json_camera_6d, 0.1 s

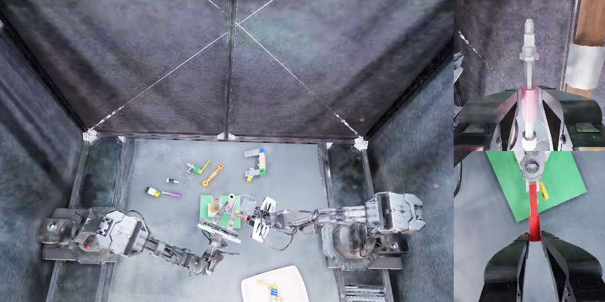R 82 252 1177, -48 19 86, 37 -84 39, 11. L 12 185 1095, 36 -84 41, -93 -33 14, 16. Camera 1256, 3 -42 -90
{"right": {"position": [0.082, 0.252, 1.177], "rotation": [-0.795, -0.506, -0.334, 0.372, -0.842, 0.391], "gripper": 0.011}, "left": {"position": [0.012, 0.185, 1.095], "rotation": [-0.019, 0.432, 0.902, -0.933, -0.331, 0.139], "gripper": 0.016}}

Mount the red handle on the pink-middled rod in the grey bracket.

{"right": {"position": [0.078, 0.250, 1.177], "rotation": [-0.795, -0.506, -0.333, 0.373, -0.842, 0.389], "gripper": 0.000}, "left": {"position": [0.013, 0.192, 1.107], "rotation": [-0.029, 0.427, 0.904, -0.933, -0.336, 0.129], "gripper": 0.000}}
